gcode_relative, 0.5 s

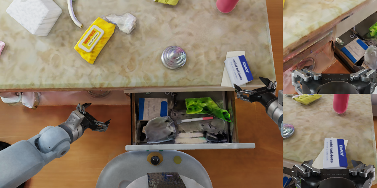R 419 -344 464, 67 17 -72, 25 -97 0, 100. L 333 217 336, 44 -37 -82, -64 -77 1, 103. Camera 171 54 1426, 21 0 -98, -2 -100 0

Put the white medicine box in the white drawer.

T1 G91 G1 X3.1 Y-6.8 Z0.7 A0.0 B0.0 C0.0 S100.7
